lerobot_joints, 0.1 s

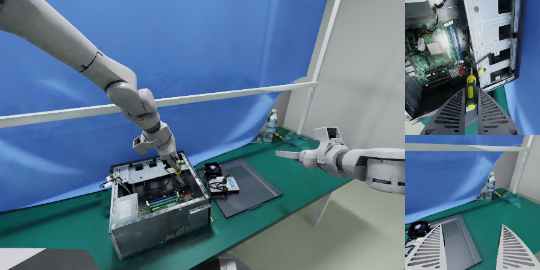R joints -93 -28 28 -141 63 -74 -24, 316 -349 288, 88 2 -47, 1 -100 -2, 119. L joints -52 25 159 -109 95 -16 11, 330 127 223, 36 -23 -90, 93 17 33, 26. Base. Camera -242 24 655, 89 -1 -45, -1 -100 0
{"right_j1.pos": -93.2, "right_j2.pos": -28.3, "right_j3.pos": 28.0, "right_j4.pos": -140.8, "right_j5.pos": 62.8, "right_j6.pos": -73.6, "right_j7.pos": -24.1, "right_grip.pos": 99, "left_j1.pos": -52.1, "left_j2.pos": 24.8, "left_j3.pos": 158.6, "left_j4.pos": -108.6, "left_j5.pos": 95.1, "left_j6.pos": -15.8, "left_j7.pos": 11.2, "left_grip.pos": 21, "forward.pos": 0.0, "left.pos": 0.0, "turn_left.pos": 0.0}

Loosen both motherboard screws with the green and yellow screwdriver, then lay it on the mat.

{"right_j1.pos": -93.2, "right_j2.pos": -28.3, "right_j3.pos": 28.0, "right_j4.pos": -140.8, "right_j5.pos": 62.8, "right_j6.pos": -73.6, "right_j7.pos": -24.1, "right_grip.pos": 99, "left_j1.pos": -49.8, "left_j2.pos": 24.4, "left_j3.pos": 159.0, "left_j4.pos": -105.3, "left_j5.pos": 98.3, "left_j6.pos": -13.7, "left_j7.pos": 14.3, "left_grip.pos": 0, "forward.pos": -0.1, "left.pos": 0.0, "turn_left.pos": 0.0}
